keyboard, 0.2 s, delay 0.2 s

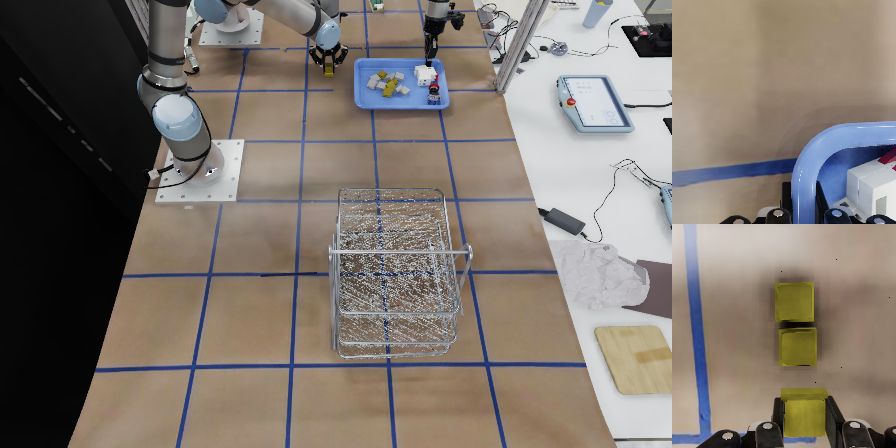R -32 934 1174, 0 100 0, 100 0 1, 30. L 343 967 1249, -1 96 -26, -2 -26 -96, 16. Camera 988, -1 87 49, 100 1 0

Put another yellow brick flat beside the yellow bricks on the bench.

R> f3 x14 L> x16
